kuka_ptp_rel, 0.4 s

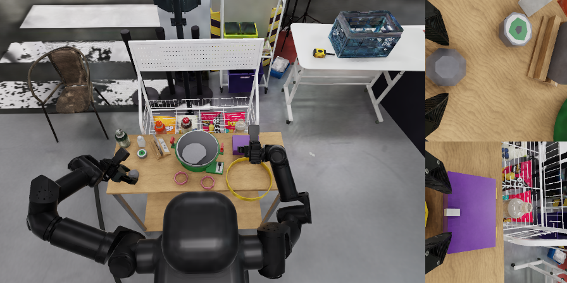R joints -33 -31 13 -98 -104 73 -75, 571 -239 193, 61 -1 -79, -1 -100 1, 57. L joints 50 113 18 -102 77 22 -21, 458 364 111, 32 -34 -88, -72 -70 1, 70. Camera -147 -31 1361, 54 -1 -84, -2 -100 1

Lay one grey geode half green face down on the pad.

R: GRIP(56.7)
L: PTP_REL {A1 -0.02, A2 -0.06, A3 -0.04, A4 0.02, A5 -0.07, A6 -0.03, A7 -0.01}
L: GRIP(67.5)
